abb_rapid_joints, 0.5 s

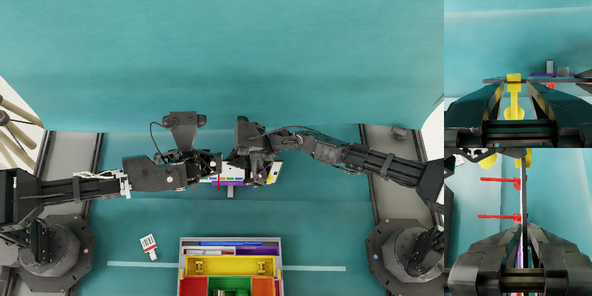R joints -32 7 17 45 32 -65, 208 -3 191, 3 73 -69, 100 -1 4, 5. L joints 14 5 6 33 72 -85, 202 93 221, 54 -2 -84, 0 -100 2, 25. Camera -147 -4 1031, 42 3 -91, 2 -100 -2
T_ROB_R: MoveAbsJ [-32.0,6.8,16.8,45.3,31.7,-65.2], vmax, fine, tool0;
T_ROB_R: g_MoveTo 4.9;
T_ROB_L: MoveAbsJ [14.0,5.2,5.8,33.4,72.3,-85.2], vmax, fine, tool0;
T_ROB_L: g_MoveTo 25.5;

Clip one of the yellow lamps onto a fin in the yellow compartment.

T_ROB_R: MoveAbsJ [-32.0,7.0,17.0,44.4,32.1,-64.5], vmax, fine, tool0;
T_ROB_R: g_MoveTo 0.0;
T_ROB_L: MoveAbsJ [14.2,5.5,6.8,33.6,71.7,-85.2], vmax, fine, tool0;
T_ROB_L: g_MoveTo 24.5;
